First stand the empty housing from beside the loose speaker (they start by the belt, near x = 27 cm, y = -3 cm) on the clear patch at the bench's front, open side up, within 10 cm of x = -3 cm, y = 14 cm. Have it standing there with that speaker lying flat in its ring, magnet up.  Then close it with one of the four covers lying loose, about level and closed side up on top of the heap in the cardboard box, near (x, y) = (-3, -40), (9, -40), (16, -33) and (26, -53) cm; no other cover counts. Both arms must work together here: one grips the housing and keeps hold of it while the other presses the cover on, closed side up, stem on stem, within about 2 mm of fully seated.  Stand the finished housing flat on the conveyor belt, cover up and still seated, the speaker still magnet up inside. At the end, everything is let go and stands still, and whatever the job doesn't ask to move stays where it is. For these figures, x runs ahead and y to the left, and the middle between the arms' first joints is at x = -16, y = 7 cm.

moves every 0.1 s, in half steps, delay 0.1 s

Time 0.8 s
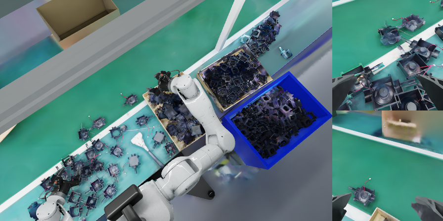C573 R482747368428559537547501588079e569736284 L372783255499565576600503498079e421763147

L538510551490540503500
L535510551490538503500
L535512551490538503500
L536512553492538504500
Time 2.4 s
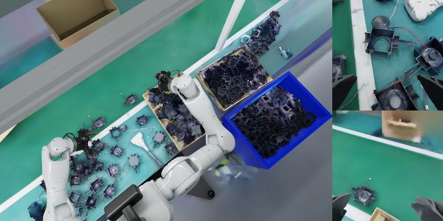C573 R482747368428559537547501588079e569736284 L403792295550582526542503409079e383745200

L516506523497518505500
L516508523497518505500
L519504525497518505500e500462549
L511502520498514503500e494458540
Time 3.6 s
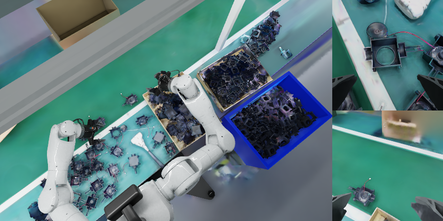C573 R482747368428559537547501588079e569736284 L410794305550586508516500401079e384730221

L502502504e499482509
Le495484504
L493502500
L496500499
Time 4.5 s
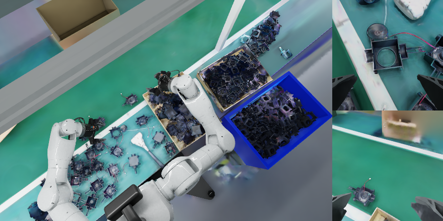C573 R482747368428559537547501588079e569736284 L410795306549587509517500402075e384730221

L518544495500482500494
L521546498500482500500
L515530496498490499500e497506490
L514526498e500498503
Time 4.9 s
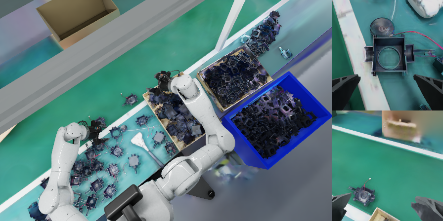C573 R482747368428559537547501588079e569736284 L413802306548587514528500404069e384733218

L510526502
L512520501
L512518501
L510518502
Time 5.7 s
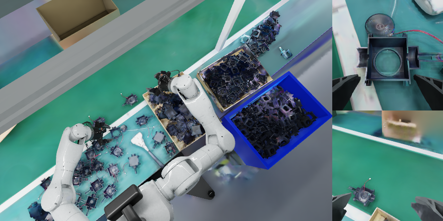C573 R482747368428559537547501588079e569736284 L416808307548587514529500404069e385734220

L507510500
L509512501
L507512500
L504508501
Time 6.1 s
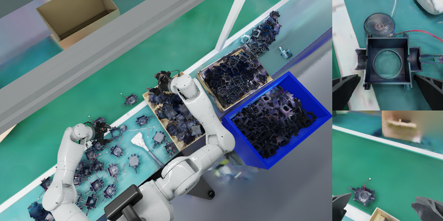C573 R482747368428559537547501588079e569736284 L417810307548587514529500404069e386735220

L503504500
hold
hold
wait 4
L503502500500500500460
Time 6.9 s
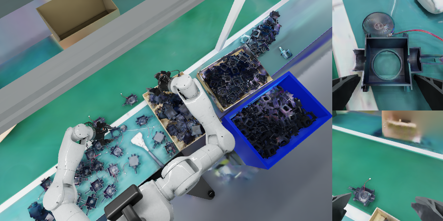C573 R482747368428559537547501588079e569736284 L417811307548587514529500404069e386735220

L501504498500500500460
L501504498500500500460
Re506490499 L501504498500500500460
Re506490499 L501504498500500500460
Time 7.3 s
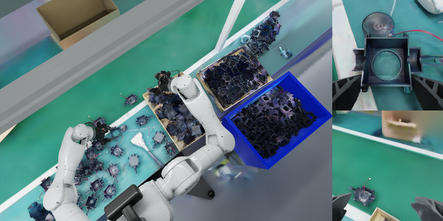C573 R482747368428559537546502589079e569736284 L418811307548587514529500404055e386735220

L501502498500500500460
L501474498
L501446498
L501424496
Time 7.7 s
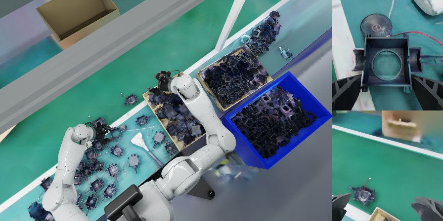C573 R482747368428559537547501589079e570734284 L418807306548587514529499404055e385734219

Re513480499 L504422488503502500490
Re514474500 L506434485
R495516487499498494500 L513456468500506500490
R481524475497496493500 L520474448500510500490
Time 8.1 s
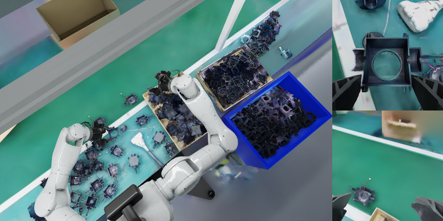C573 R482747368428559537546501589079e571732284 L419796303548587513527500404055e381730215

R470534459496494492500 L523488436500512500490
R463540452496492492500e510480500 L526498432500512500490
R461542448496492492500e513472502 L527502431500510500490e477490452
R465548446495492487500 L524500431500510500490e479488453
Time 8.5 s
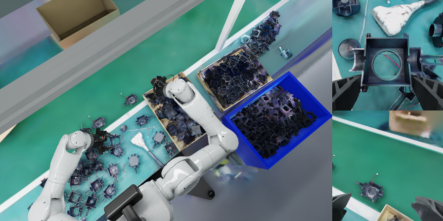C573 R476753361430563534543500590079e572732283 L424793290549587510520500402055e376730207

R463548445495492487500 L522498430500512500490
R462544446495490489500 L524498434500512500490
R461542448494490491500e505462518 L526502432500510500490
R462542449495492489500e503450524 L526502432500510500490
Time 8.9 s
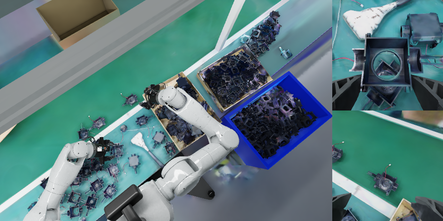C573 R469762351434570528538499592079e572729285 L428793277549587506513500401055e373728197

R468546448495492487500 L524502431498510499490
R466546444494492488500 L524500431498512499490
R464542447495492489500e487444535 L523500433500512500490
R464542447495492489500e483460535 L526500432500510500490
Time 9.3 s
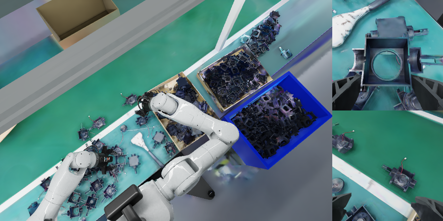C573 R460771339438576521532499595079e570724291 L434794261550587502504500400055e371727187

R472542453496494488500 L526500432500510500490
R465540449495494489500 L524500431500512500490
R461538448496494492500 L524500431501512498490
R461538448493494493500e465536515 L526500432500510500490
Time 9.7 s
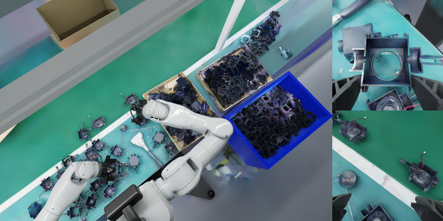C573 R455779332445581519528497596079e565726295 L438794250550587499497500400055e371726180

R464540447494494491500e467514523 L524512434498510499490
R471540455495494489500 L523518440498510499490
R483528468495496494500 L516514460
R489522478496498495500 L511520478
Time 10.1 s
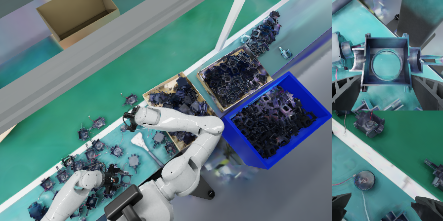C573 R447786322449585513522498598079e557731299 L443796237550587495490500400055e371726173

R492526477496500495500 L505530486
R490526473495500494500 L503532485498502499490
R495524479495500494500e485492514 L502526490
R498516486 L502518494
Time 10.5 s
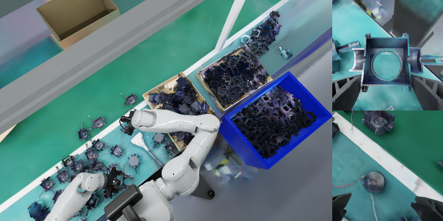C573 R444790317451587511520499598079e553732301 L443802235550587495490500401055e372727172

R500514490 L502516497
R500516490497502498500 L501514498
R502516490495500497500e495482511 L501512498
R505514493e495474514 L500510500
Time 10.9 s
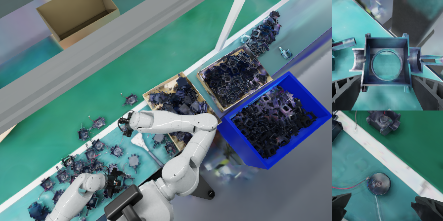C573 R443791315452587510519499598079e551732302 L443804234550587495490500401055e372727171

R506512499 L500510500
R506512495498504496500 L500510500
R504514491496504495500 L500510500
R506512495e497484508 L500508500
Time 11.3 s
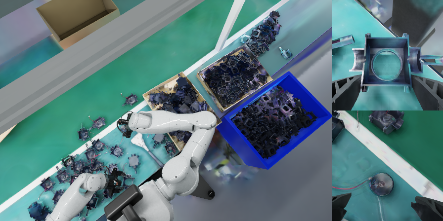C573 R442792315453588510518498598079e550729304 L443806234550587495490500401055e372728172

R507510497e503480507
R511506505
R510508502
R512510501
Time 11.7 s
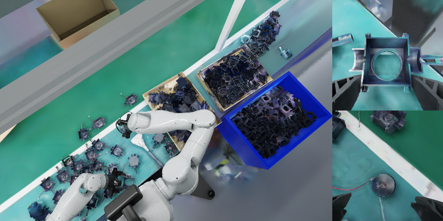C573 R441792314454588510518499598079e549728306 L443807234550587494490500401055e373728172

R512508501
R508508499
R504504498
hold
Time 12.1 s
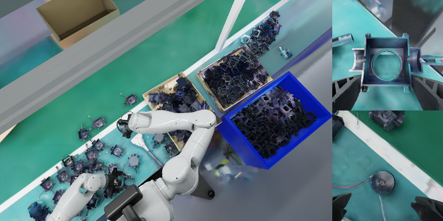C573 R443793314454588510520500598079e549728305 L443807234550587494490500401055e373728172

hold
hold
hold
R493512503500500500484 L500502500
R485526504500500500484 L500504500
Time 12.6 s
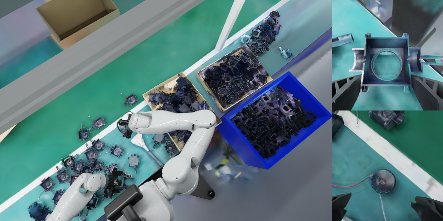C573 R442794314454588510520499598073e549728305 L443807234550587494490500401055e373729172

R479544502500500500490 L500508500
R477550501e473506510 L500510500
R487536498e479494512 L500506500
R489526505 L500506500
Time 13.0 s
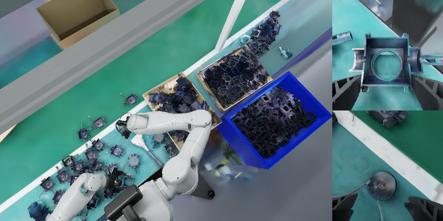C573 R439802315454588510520500598064e545731306 L443808234550587494490500401055e373729172

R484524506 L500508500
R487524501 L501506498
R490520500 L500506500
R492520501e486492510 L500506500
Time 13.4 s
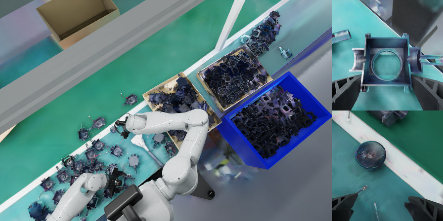C573 R436806316454588510520499598064e542731307 L443810234550587494489500401055e373729172

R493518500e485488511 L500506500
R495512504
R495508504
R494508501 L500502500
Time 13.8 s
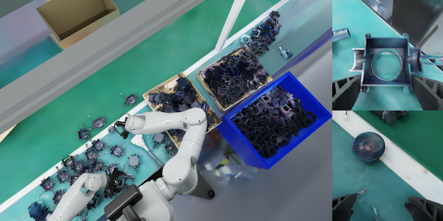C573 R435809315454588510520500598064e540730309 L443810234550587494490500401055e373730172

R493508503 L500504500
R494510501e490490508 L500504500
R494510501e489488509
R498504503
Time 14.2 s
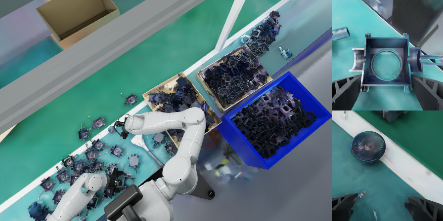C573 R434811315454588510520500598064e539730309 L443811234550587494490500401055e373730172

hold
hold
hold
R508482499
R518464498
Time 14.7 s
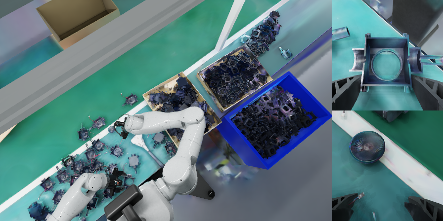C573 R435810315454589510520500598064e538729310 L443811234550587494490500401055e373730173

R505450496
R486448495
R457466494
R437486495e445500515
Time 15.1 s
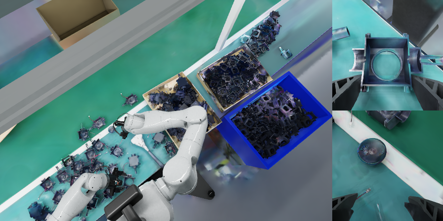C573 R433802314455589510520499598064e537727311 L443811234550587494490500401055e373730173

R431498493e434502517
R436498497
R458498497
R471512499
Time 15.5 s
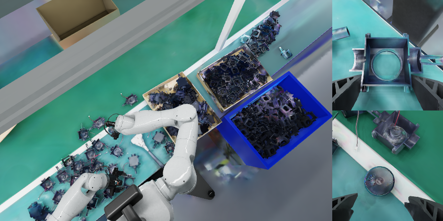C573 R422802313454588510520500598064e528728313 L443811234550587494490500401055e373730173

R474522502e469494505
R478522499e471490506
R485520504
R488518504
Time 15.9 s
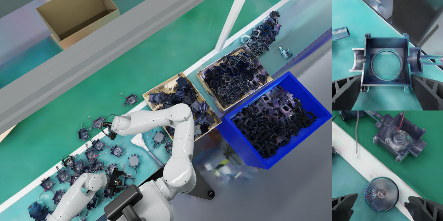C573 R417806314454588510520500598064e522728313 L443811234550587494490500401055e373730173

R492518501
R494516498
R496512499e489490505
R496512499e489488505
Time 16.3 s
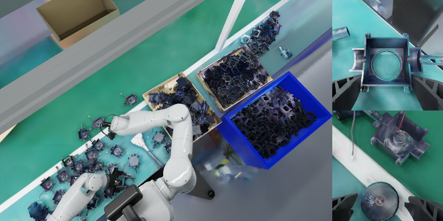C573 R416809314454588510520500598064e520728313 L443811234550587494490500401055e373730173

R495510504
R493512500
R496508499
R498506499
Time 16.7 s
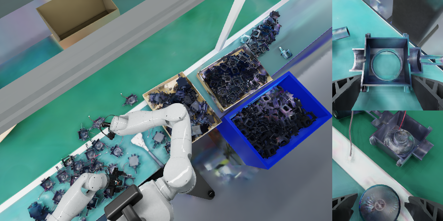C573 R414810314454588510520499598064e518727313 L443811234550587494490500401055e373730173

hold
hold
hold
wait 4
R501500498500500500460 L500502500500500500514
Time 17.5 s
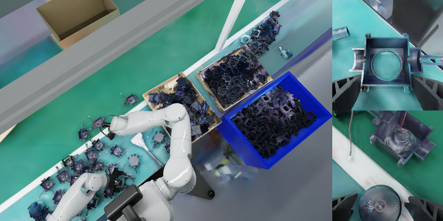C573 R414811314454588510520499598064e518728313 L443811234550587494490500401055e373730173

R502502494500500500460 L500502500500500500514
R501502496500500500460 L500500500500500500513
R502500497499498502460
R501500498499500502460 L487476501504500498500
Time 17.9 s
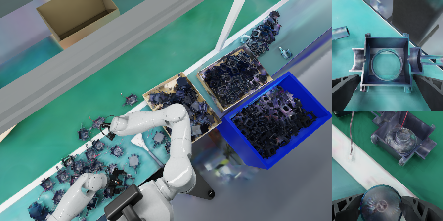C573 R414811313454588509519500598048e518728313 L443811234550587494490500401068e373729171

R502500501500500500460 L475452504506498495500
R502472497492500504490 L466432517514492488500
R505444493486498510490 L464422526519490479500
R506416492479498519490 L471430531523488474500
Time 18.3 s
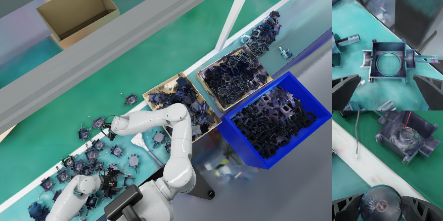C573 R415807312451587504519506598048e522726314 L439799236559581503493508401068e373724164

R512406484473498525490 L480442532524486476500
R517416480472500526490 L486454527522486476500
R519426477473500525490 L492458526520488475500
R524440470471498524490 L492460526521488473500
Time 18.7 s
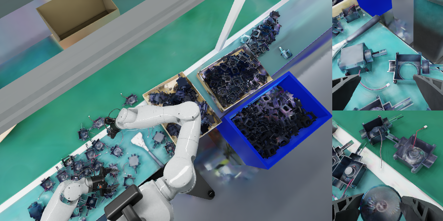C573 R418791307437576486514529595048e534721313 L437788242572566521505525403068e375718155

R526444470471498524490 L492460526521486473500
R527450468471500524490 L492462526520486475500
R526450467470500525490 L493462527521488473500
R529450466471498524490 L492460526521488473500
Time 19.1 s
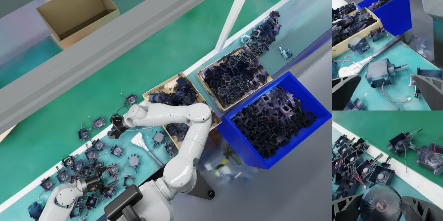C573 R423780299425558470505551586048e546719310 L437779248581545537519539410068e376717152

R527452468471498524490 L493462524520486475500
R526450467471498524490 L493462524521486473500
R529452466471498524490 L494462523520488472500
R527450465471498524490 L496464524520488472500
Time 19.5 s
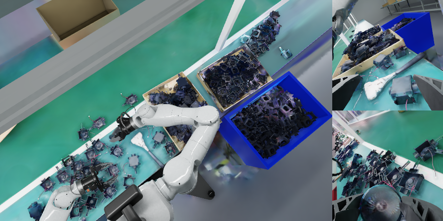C573 R428769292417536458493568573048e553717306 L435770253584522550536547419068e377718151

R527452465469500523490 L497462525521488473500e506526502
R528454464469498523490 L497462525521488473500e508532503
R531456463469498523490 L493458527521488473500
R528456464469498523490 L494460525520488472500
